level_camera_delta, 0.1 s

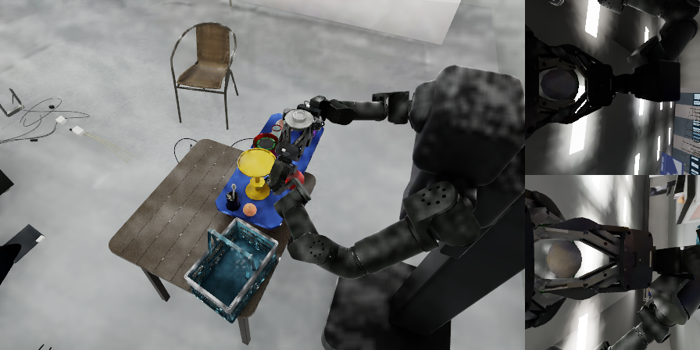R 110 664 811, -47 -36 -81, 87 0 -50, 95. L 123 696 835, 38 -65 66, -86 0 50, 52. Camera 1192, 0 75 66, 100 0 0

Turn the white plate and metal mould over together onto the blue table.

R500500500495500493459 L502500499495500494458
